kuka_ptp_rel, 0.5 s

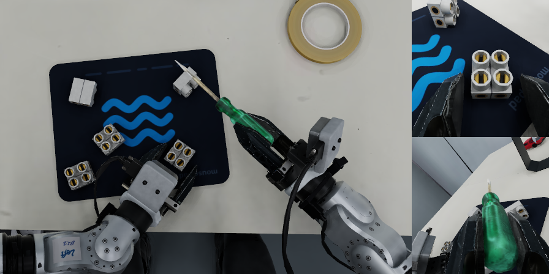R joints 4 -58 27 -29 77 -8 14, 244 -75 115, 70 72 -5, 55 -58 -61, 23. L joints -34 56 -87 -31 -46 -3 49, 208 17 13, 73 -52 -45, -58 -81 -1, 51. Camera 143 4 728, 14 -4 -99, -1 -100 4

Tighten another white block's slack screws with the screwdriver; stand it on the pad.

R: GRIP(0.0)
L: PTP_REL {A1 -0.01, A2 -0.06, A3 -0.01, A4 -0.17, A5 -0.09, A6 0.13, A7 0.16}
L: GRIP(10.9)
